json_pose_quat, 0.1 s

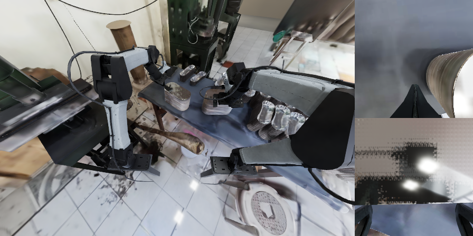R 298 -235 106, 30 -3 -95, -5 -100 2, 98. L 490 133 97, 27 -27 -92, -64 -77 3, 0. Camera -84 4 545, 55 4 -83, 4 -100 -2
{"right": {"position": [0.298, -0.235, 0.106], "rotation": [0.012, 0.988, -0.024, 0.152], "gripper": 0.098}, "left": {"position": [0.490, 0.133, 0.097], "rotation": [0.080, 0.923, -0.332, 0.178], "gripper": 0.000}}

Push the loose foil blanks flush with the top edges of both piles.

{"right": {"position": [0.319, -0.231, 0.112], "rotation": [0.013, 0.986, -0.029, 0.166]}, "left": {"position": [0.486, 0.112, 0.099], "rotation": [0.066, 0.922, -0.332, 0.190]}}
